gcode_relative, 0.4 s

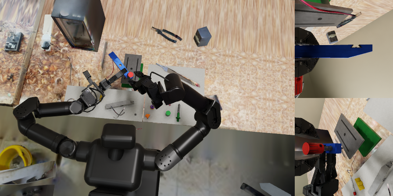R 425 -11 281, 53 56 -64, -72 69 2, 39. L 475 48 217, 72 -69 -2, -21 -24 95, 26. Camera -20 -146 1445, 28 3 -96, 13 -99 0

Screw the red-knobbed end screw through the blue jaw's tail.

T1 G91 G1 X-8.7 Y-16.8 Z10.9 A-0.6 B0.7 C0.0 S44.2
T2 G91 G1 X0.0 Y0.0 Z0.0 A0.0 B0.0 C0.0 S0.0
